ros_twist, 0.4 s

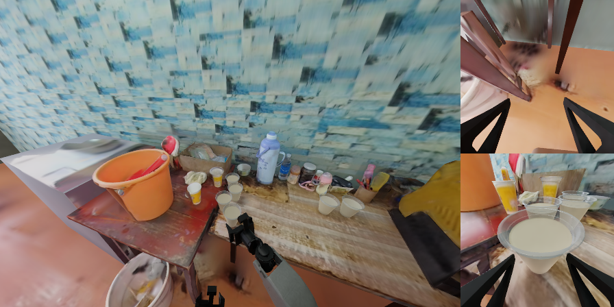R 552 37 44, 83 50 -23, 51 -86 0, 84. L 376 162 -301, 79 10 -61, 1 -99 -14, 90. Base. Camera 148 60 657, 88 0 -48, 0 -100 0

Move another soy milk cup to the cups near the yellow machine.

right_twist: {linear: {x: 0.026, y: 0.016, z: 0.005}, angular: {x: 0.00, y: 0.00, z: 0.01}}
right_gripper: {position: 0.079}
left_twist: {linear: {x: 0.000, y: 0.000, z: 0.000}, angular: {x: 0.00, y: 0.00, z: 0.00}}
left_gripper: {position: 0.090}
cmd_vel: {linear: {x: 0.000, y: 0.000}, angular: {z: 0.000}}
